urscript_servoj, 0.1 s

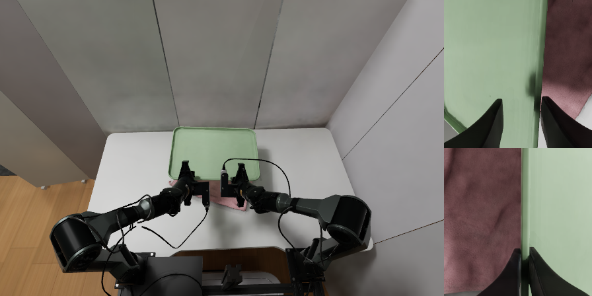R joints 52 91 -42 -79 24 27, 289 -56 148, 65 27 -71, 74 -2 67, 6. L joints -49 83 -39 67 27 -12, 292 106 173, 69 -18 -71, -72 -1 -69, 34. Camera -105 23 981, 55 -4 -84, -3 -100 2
servoj([0.9132, 1.5857, -0.7403, -1.3702, 0.4260, 0.4688]) # right
rq_move(240) # right
servoj([-0.8549, 1.4510, -0.6788, 1.1765, 0.4645, -0.2062]) # left
rq_move(169) # left

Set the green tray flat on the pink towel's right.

servoj([0.9113, 1.5821, -0.7502, -1.3761, 0.4171, 0.4643]) # right
rq_move(255) # right
servoj([-0.8635, 1.4502, -0.6666, 1.1647, 0.4704, -0.1827]) # left
